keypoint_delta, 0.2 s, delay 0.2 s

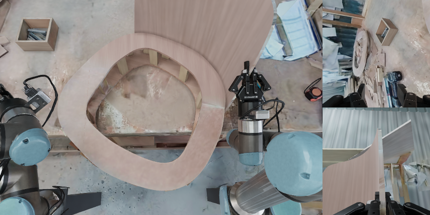R 295 583 363, -5 -40 91, 100 -1 5, 11. L -457 604 261, -63 49 61, 35 87 -34, 59. Camera 999, 2 94 35, 100 -2 0

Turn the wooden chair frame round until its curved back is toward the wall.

R493499467509497499488497498 L500500500501504498498496501
